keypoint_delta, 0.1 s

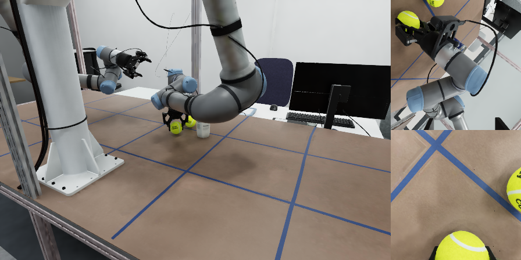R -104 491 1207, 0 100 0, 98 0 22, 68. L -246 168 1224, 85 21 -48, 46 -73 51, 88. Camera 520, 0 38 93, 100 -1 0

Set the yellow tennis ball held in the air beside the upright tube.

R500498500481499496520499505 L500500500498503498502496503
